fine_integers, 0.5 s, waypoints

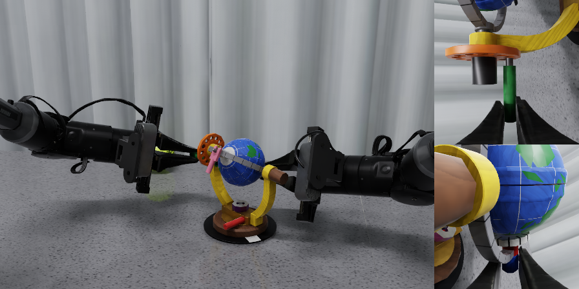R 470 -67 81, 47 85 -21, 54 -9 84, 13. L 509 70 93, 43 -88 -22, -18 15 -97, 9. Camera -311 -83 391, 94 12 -32, 13 -99 0
46987,-6693,8120,-12125,-21063,-19581,1300,50925,7029,9285,-6221,22102,-18068,938

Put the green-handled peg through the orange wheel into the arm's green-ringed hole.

46972,-6665,8121,-12127,-21061,-19587,912,50616,6760,9320,-6360,21984,-18004,656
